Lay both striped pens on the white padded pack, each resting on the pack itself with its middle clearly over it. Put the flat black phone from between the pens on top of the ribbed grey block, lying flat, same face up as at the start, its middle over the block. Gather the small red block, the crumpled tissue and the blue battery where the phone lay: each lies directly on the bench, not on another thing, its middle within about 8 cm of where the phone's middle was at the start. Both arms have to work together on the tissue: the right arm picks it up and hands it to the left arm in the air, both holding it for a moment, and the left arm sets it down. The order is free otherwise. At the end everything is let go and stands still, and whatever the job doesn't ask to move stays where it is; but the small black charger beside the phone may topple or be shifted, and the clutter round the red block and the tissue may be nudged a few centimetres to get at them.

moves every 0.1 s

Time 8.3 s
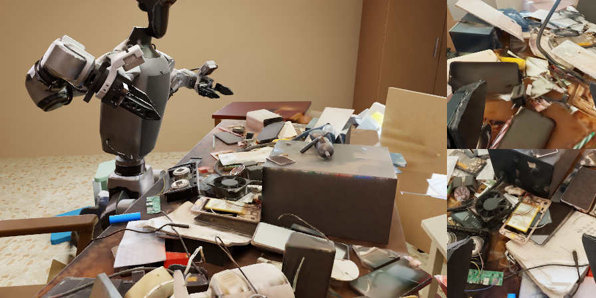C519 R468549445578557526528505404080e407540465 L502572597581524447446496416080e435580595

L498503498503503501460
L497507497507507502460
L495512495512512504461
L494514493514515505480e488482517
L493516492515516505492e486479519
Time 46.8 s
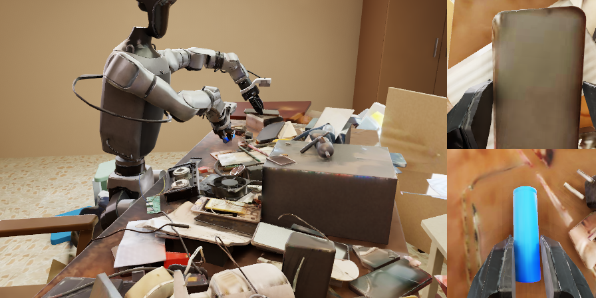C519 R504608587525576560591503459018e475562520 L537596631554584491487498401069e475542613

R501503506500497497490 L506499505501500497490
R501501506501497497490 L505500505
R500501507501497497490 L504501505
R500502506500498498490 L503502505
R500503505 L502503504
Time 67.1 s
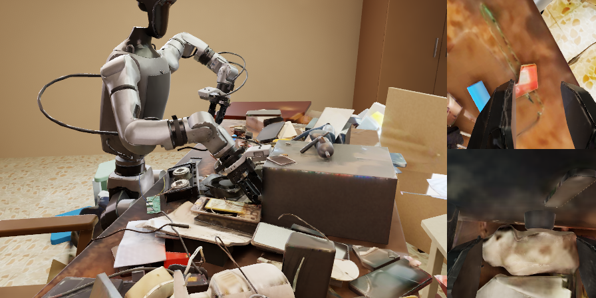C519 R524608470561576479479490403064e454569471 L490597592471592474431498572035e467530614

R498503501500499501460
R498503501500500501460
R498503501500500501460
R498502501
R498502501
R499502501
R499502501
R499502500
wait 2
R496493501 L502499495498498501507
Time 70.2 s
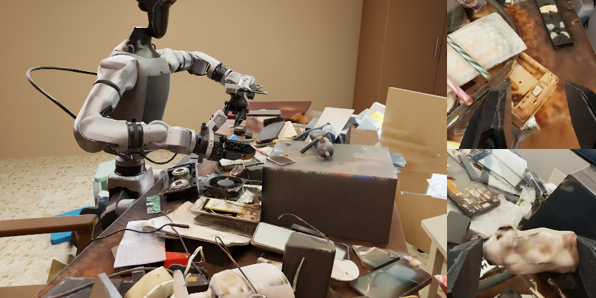C519 R516586491594525522532448420064e430565464 L503588561464555425409498542041e479546611

R504486519488484481490 L513491478490492506500
R504485521488483481490 L513491477489492506500
R503486521488483481490 L512491477489492506500
R502488520489483482490e510506504 L512490478489492506500
R502488520489483482490 L512490478489492506500
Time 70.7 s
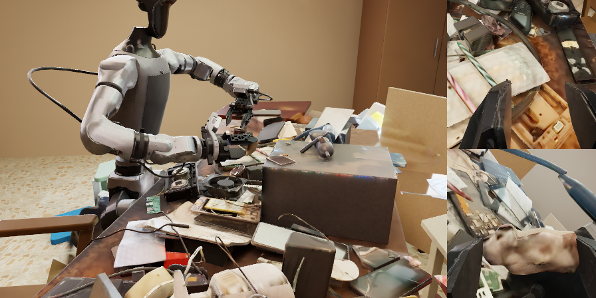C519 R518583499591508540533429439064e434567465 L507586552469540414405493532041e482550608

R502488520489483482490 L513490477489492506500
R501488520489483482490 L512491477489492506500
R500489519489483483490 L512491478489492506500
R499489519489484483490 L512490478489492506500
R499489518490484483490 L512490478489492507500
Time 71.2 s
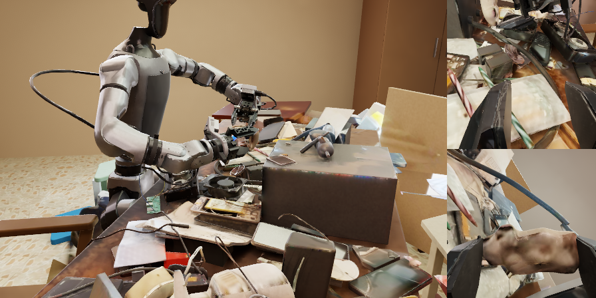C519 R520581507580498560527412461064e442568467 L512583542477523406403487521041e484554605

R499490519490483483490 L512490478489492507500
R499491518490483483490 L512490478489492506500
R499492518490484484490 L512490478490492506500
R498492516491485486490 L511491480490493505500
R498492513492487487490 L510491482491494505500
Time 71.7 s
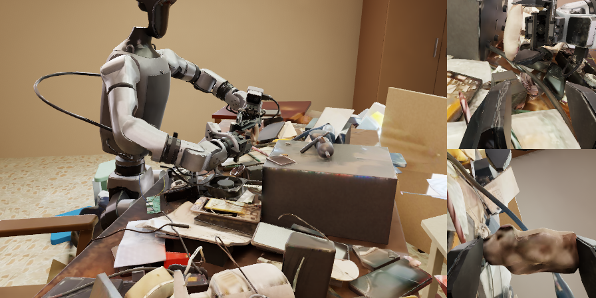C519 R520580515563493577513403481064e452567468 L517581533486508401403480512041e485559602

R498492510494489489490 L508492485492495504500
R498493507497492493490 L505493490495497502500
R499492506498493494490 L504494492496498501500
R500491505498494494490 L504494492496498501500
R500491505498494494490 L504494491495498501500
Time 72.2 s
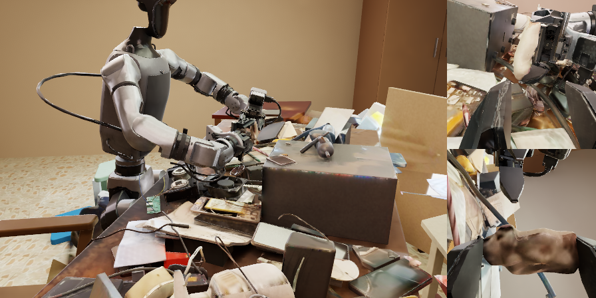C519 R520580518554494584506401489064e457566470 L519580530492501400403476508041e486561600

R500491505499495494490 L503494492496498501500
R500491505499495494490 L503494492496499501500
R500490505499495494490 L503493492496499501500
R500490504498494495490 L502494492496499501500
R500490503500496496490 L502493494497499500500
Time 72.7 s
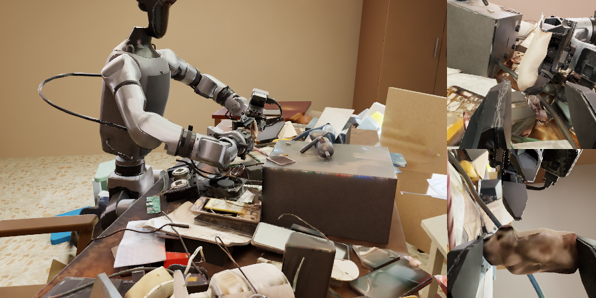C519 R520579520549495587501400494064e459565470 L520579528495498400404474506041e486562598

R500491501501497497490 L501494495
R500490501502498498490 L500495496
R500491500 L499495496
R500490501 L499495496
R501491500 L499495496
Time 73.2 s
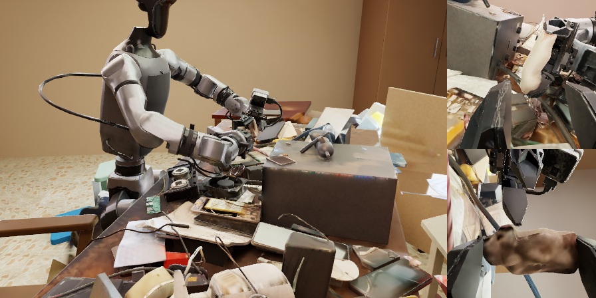C519 R520579520547495588501400494064e460564471 L520579527495497400404473505041e486563598

R501493499 L499496497
R501495499 L499496498
R501497500 L499498499
L500499499
hold
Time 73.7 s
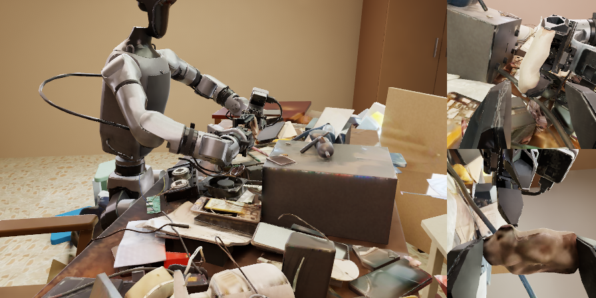C519 R520577520547493588499400492064e461564471 L520578526494496400404474507041e486563598

hold
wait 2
L500500492
L500500486501501501500
L500500483
L499502486
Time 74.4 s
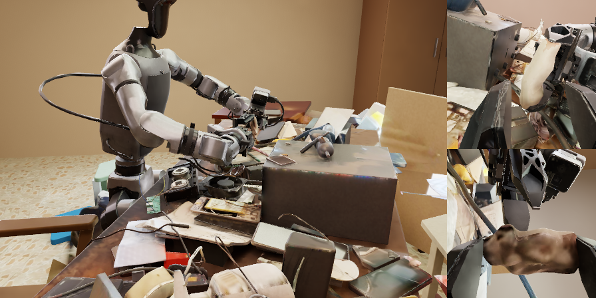C519 R520577520547493588500400492064e461564471 L520577522494495400404474507041e488563596

L499504489
L499504491
L499503492
L499503493502501501500
L499503494
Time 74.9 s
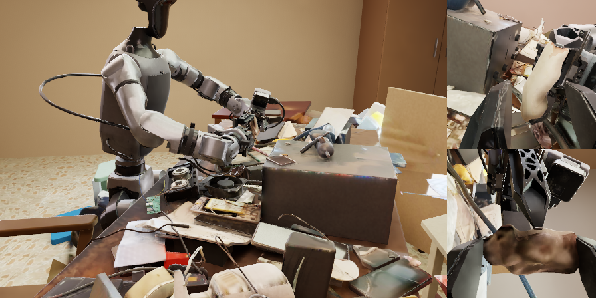C519 R520577520547493588500400492064e461564471 L521577518494496400404473507041e489564593

L499503494
L499503495
L498503496
L498503498
L498502499501501500460
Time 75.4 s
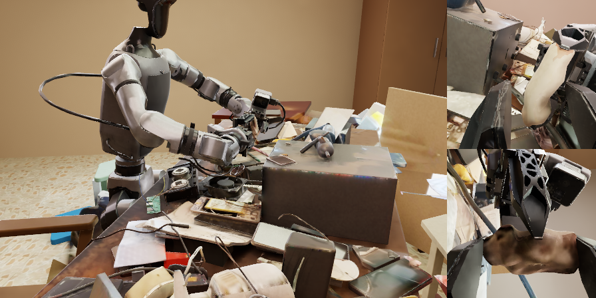C519 R520577520547493588499400492064e461564470 L521577517494496400404472507034e489564592

L498502499501501500460
L498502499501501500474
L499502499501500500480
L499502499501500500480
L499501499500500500480
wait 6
R500500500500500500516
